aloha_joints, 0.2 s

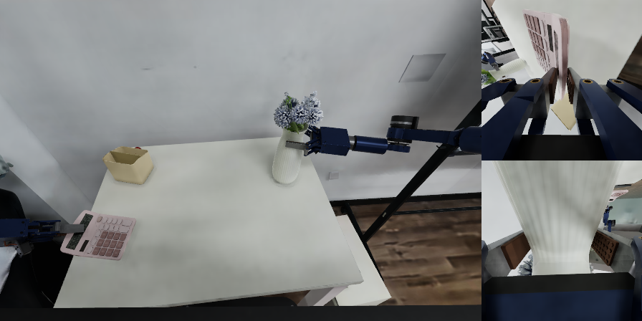R joints -28 51 -50 29 -67 -128, 576 -152 205, 18 98 0, -98 18 0, 69. L joints 73 -19 -124 -39 -42 99, 308 435 109, 38 -65 -66, 4 72 -69, 14. Torso joints 72. Base. Camera 23 -1 678, 69 -1 -73, -1 -100 0
[1.268, -0.323, -2.161, -0.682, -0.730, 1.728, 0.18, -0.492, 0.894, -0.871, 0.510, -1.176, -2.229, 0.92, 0.072, 0.000, 0.000, 0.000]

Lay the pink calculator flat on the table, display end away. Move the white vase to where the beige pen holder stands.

[1.225, -0.326, -2.155, -0.605, -0.722, 1.669, 0.00, -0.507, 0.851, -0.934, 0.522, -1.161, -2.257, 0.77, 0.072, 0.000, 0.000, 0.000]
